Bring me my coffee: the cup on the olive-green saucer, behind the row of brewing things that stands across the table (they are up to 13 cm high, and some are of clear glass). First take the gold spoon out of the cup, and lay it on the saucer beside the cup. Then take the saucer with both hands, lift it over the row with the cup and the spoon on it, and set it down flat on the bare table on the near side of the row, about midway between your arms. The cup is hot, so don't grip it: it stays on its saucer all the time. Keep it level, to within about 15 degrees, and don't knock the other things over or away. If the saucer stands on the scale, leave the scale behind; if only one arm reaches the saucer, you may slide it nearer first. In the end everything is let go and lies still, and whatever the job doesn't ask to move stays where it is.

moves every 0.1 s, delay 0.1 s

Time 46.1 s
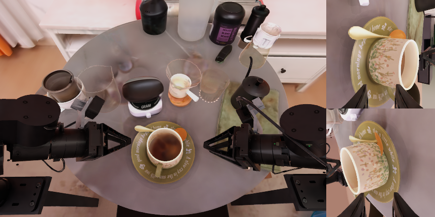C559 R526596282423560523559580489029 L479598285579557522560420492029

done
